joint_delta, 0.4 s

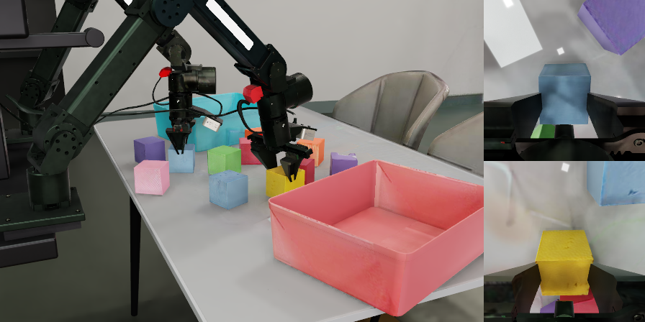R joints 12 132 92 -35 0 -4, 470 -159 47, 23 7 -97, -27 96 1, 49. L joints -22 120 73 -43 -1 2, 331 116 51, -2 -1 -100, 43 90 -1, 49. Camera -32 -1060 415, 39 87 -31, 91 -41 0

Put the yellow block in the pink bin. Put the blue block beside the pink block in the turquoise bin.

R489447495451497489457 L501457535420495494456
